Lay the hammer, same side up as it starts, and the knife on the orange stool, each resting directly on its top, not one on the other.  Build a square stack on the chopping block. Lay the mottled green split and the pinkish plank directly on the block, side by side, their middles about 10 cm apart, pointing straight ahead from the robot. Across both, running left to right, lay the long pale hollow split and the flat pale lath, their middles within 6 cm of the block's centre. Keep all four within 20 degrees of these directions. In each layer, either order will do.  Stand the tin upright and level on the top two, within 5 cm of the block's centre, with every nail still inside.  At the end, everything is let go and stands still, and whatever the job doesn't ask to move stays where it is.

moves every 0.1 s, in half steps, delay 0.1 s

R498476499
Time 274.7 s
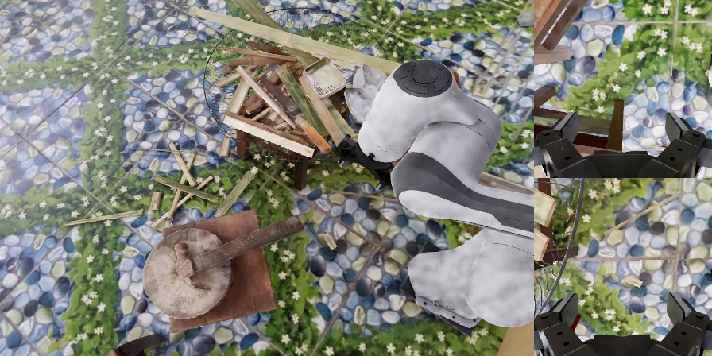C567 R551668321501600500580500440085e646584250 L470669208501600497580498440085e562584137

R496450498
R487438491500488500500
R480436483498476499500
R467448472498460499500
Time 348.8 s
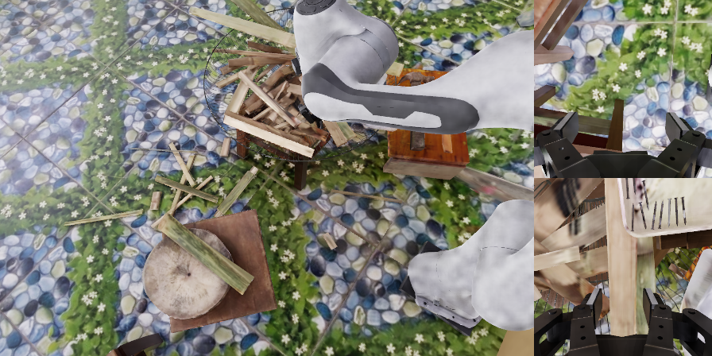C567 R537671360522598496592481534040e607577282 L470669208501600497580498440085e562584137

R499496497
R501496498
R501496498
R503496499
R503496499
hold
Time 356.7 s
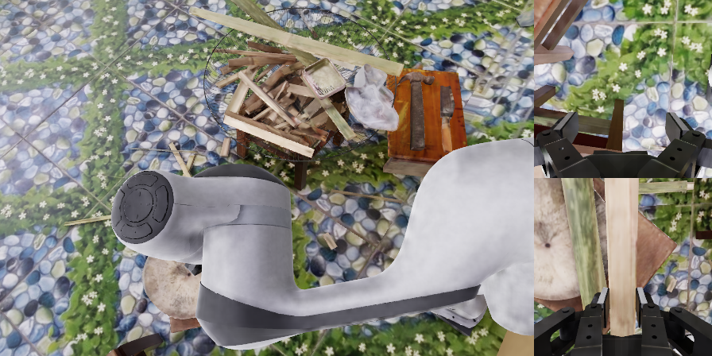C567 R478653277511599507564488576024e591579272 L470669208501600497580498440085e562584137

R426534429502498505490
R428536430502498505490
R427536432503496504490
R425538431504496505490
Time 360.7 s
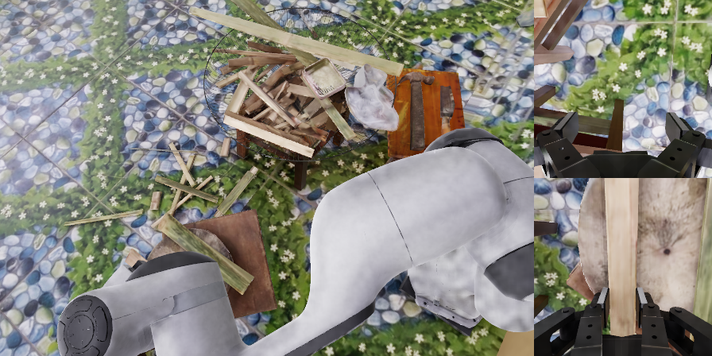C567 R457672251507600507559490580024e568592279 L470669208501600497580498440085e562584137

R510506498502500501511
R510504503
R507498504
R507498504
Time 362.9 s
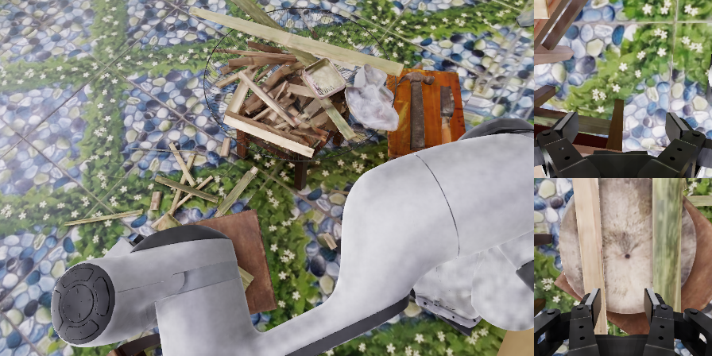C567 R460658261504600509562491578042e575587278 L470669208501600497580498440085e562584137

R535470558495498493500
R538482558495498493500
R541488561494498495500
R546492573494500495500
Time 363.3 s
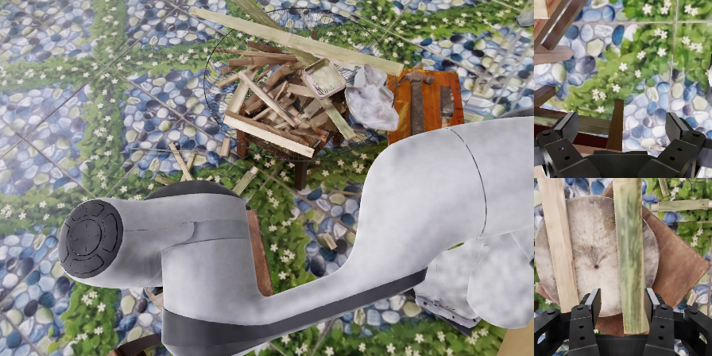C567 R463653272505600507564491576042e580584280 L470669208501600497580498440085e562584137

R549492585494500495500
R549494588494500495500
R548496587493500496500
R546498582493500496500
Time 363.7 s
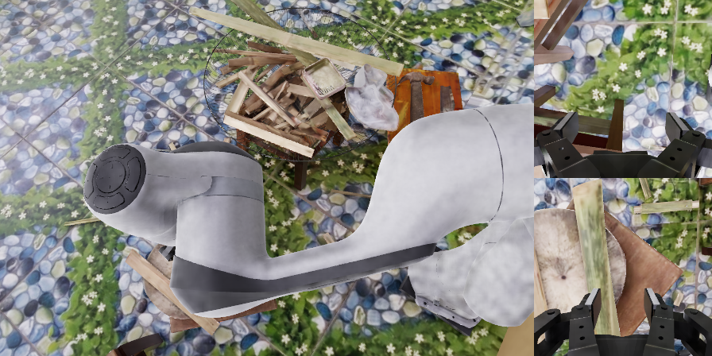C567 R469652286506600506566491575042e585582280 L470669208501600497580498440085e562584137

R544498581494500499500
R542498580494500499494
R541498579494500499494
R538498580493498501500
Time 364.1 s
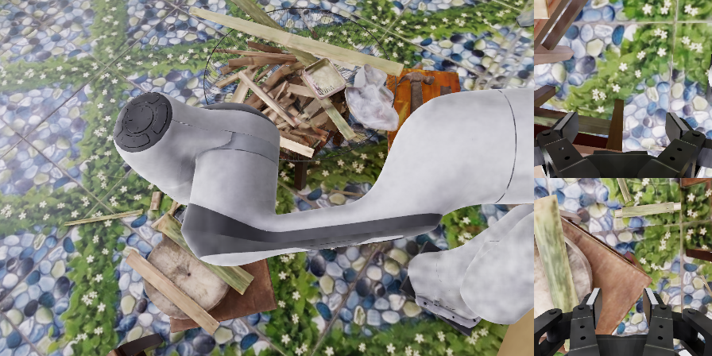C567 R475651300508600505568491573038e588581281 L470669208501600497580498440085e562584137

R536498579493498501500
R536498579493498501500
R536498579493500501500
R534498578493500501500
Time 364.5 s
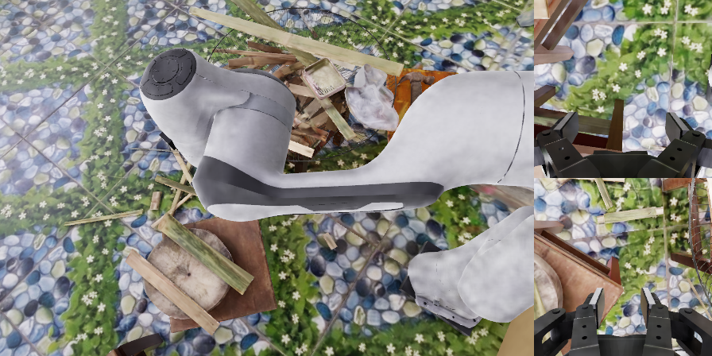C567 R480651314509600503569492572036e591580282 L470669208501600497580498440085e562584137

R533498580493500501500
R532498579493498501500
R533498577493498501500
R530496578492498503500
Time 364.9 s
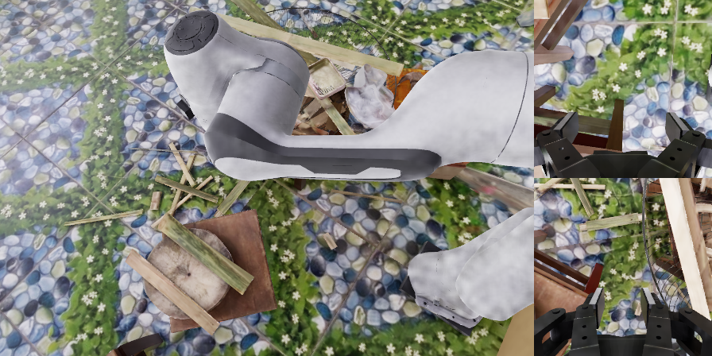C567 R485651328509600502571492570036e592580285 L470669208501600497580498440085e562584137

R528496577490500502500
R525494578490500502500
R522494581490500502500
R519494582490498502500
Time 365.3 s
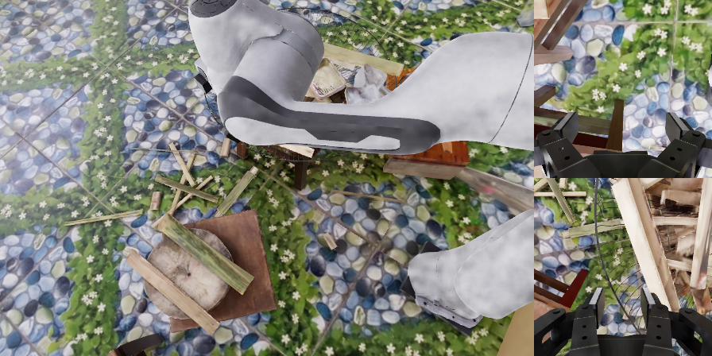C567 R492651341509600502573492568036e593580287 L470669208501600497580498440085e562584137

R516496582490498502500
R516498584488498501500
R514500583488498501500
R506500559489498499500
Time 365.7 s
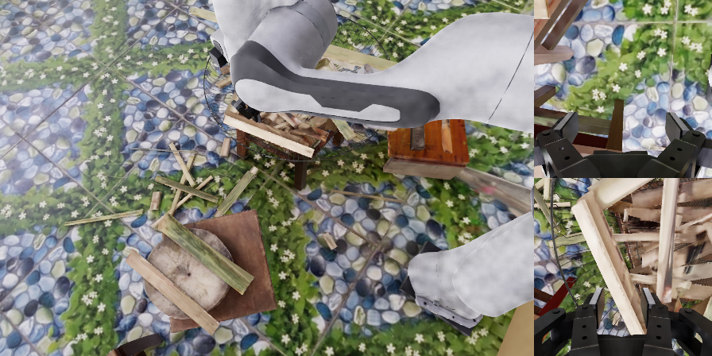C567 R497650354508600501574493567036e594581290 L470669208501600497580498440085e562584137

R504500554489496499500
R501500546490496497500
R501498546490496497500
R501498538492496498500
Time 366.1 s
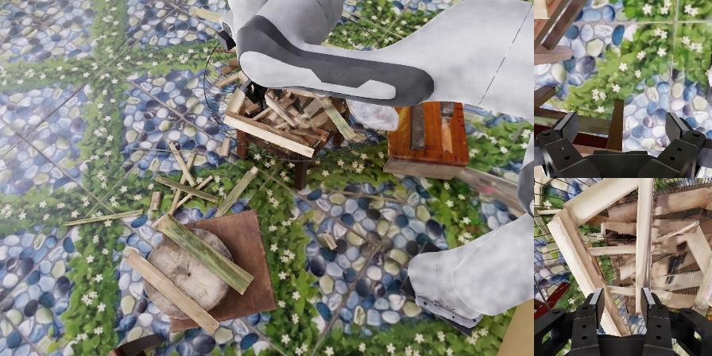C567 R500650363508600499576495565036e593582294 L470669208501600497580498440085e562584137

R500500536492496498500
R500500531492494498500
R499500529493494496500
R498500526493494496500
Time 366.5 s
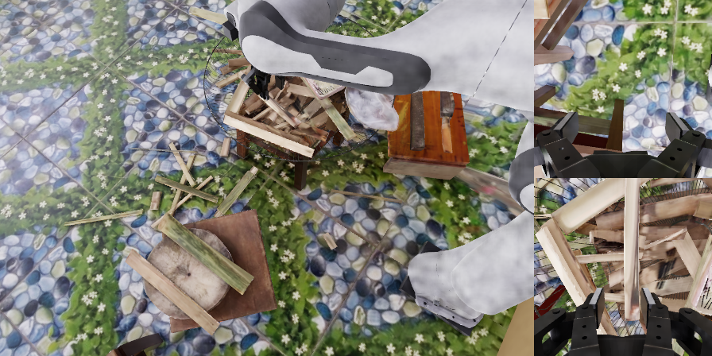C567 R501650368507600498576496565036e592583296 L470669208501600497580498440085e562584137

R499500524493494496500
R499502524493494496500
R499502524495496497500
R498502521495496497500
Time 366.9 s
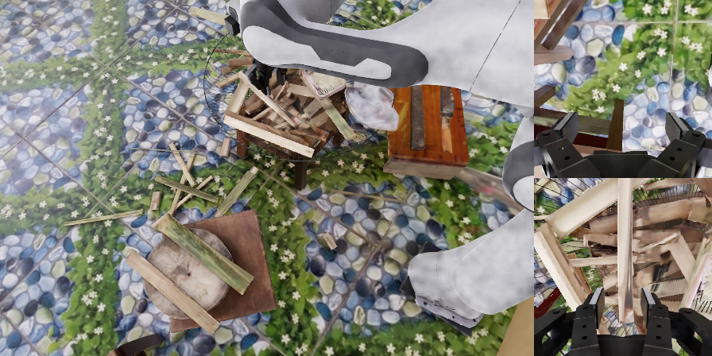C567 R502650371507600497576496564036e592584298 L470669208501600497580498440085e562584137

R496502516495494497500
R496502512495494497500
R494502508496494495500
R495502506496494495500
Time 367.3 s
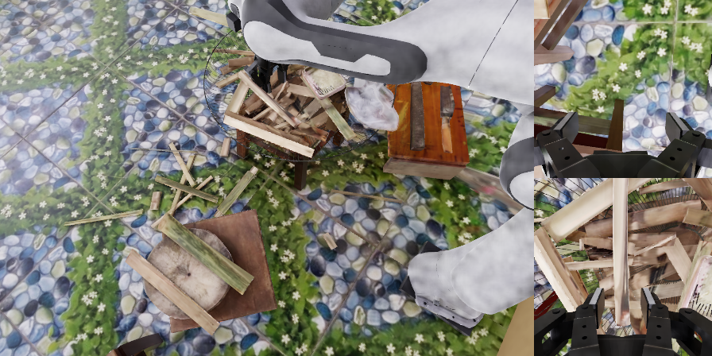C567 R502650372507600497577497564036e591584299 L470669208501600497580498440085e562584137

R495502506496494495500
R495502506496494495500
R492502507496494498500
R492500507
R494498504
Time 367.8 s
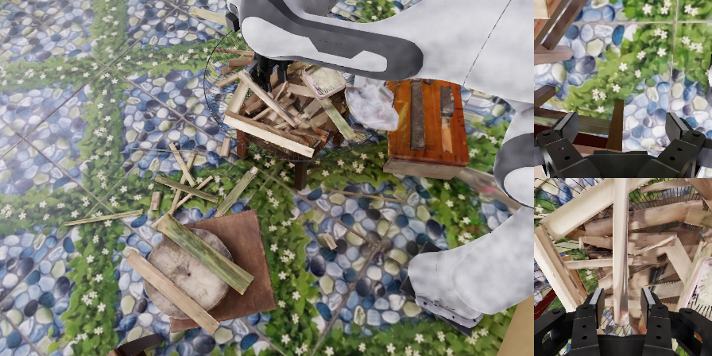C567 R502650373508600495576497565036e591585300 L470669208501600497580498440085e562584137

hold
hold
R503498499
R504500500
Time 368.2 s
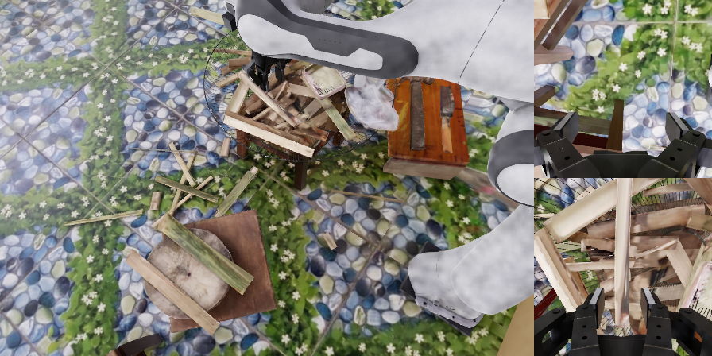C567 R501650373508600495575497566036e590586302 L470669208501600497580498440085e562584137

R504500500
R505500498
R504500497
R504500497
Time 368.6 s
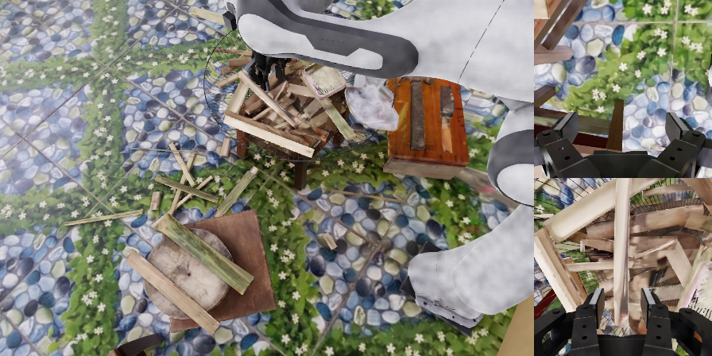C567 R501650373508600495575497566036e589586302 L470669208501600497580498440085e562584137

R502500496
R502500496
R497524501501500498500
R495548506502500496500
R490568511503502495500
R484578514
R481576515504504497500
R485556512
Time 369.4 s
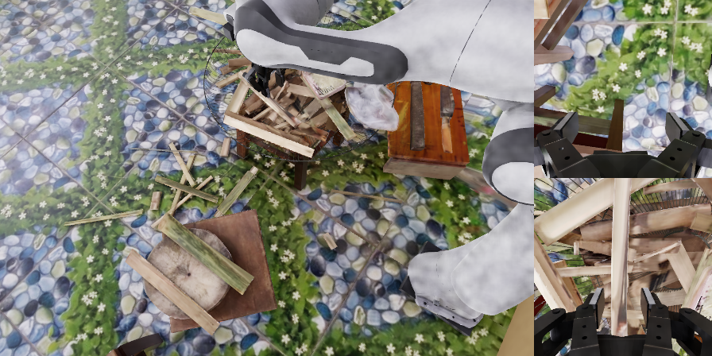C567 R501657374511599495574495567036e588587303 L470669208501600497580498440085e562584137

R488544510
R490536506
R492532507504504502500
R493532505504504502500
